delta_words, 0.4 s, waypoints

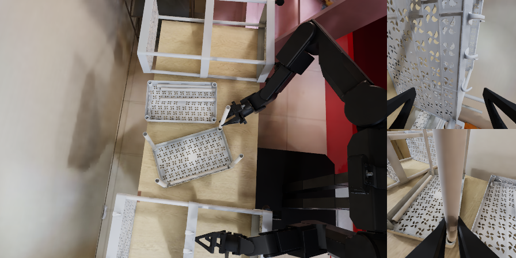R 129 1170 343, -84 29 -45, -47 -1 88, 15. L 40 1095 -115, -92 38 10, -38 -92 3, 99. Camera 1285, 0 97 26, 100 0 0

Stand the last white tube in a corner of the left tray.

R right 2 down 9 near 2 tipaway 0 close 15 L open 1
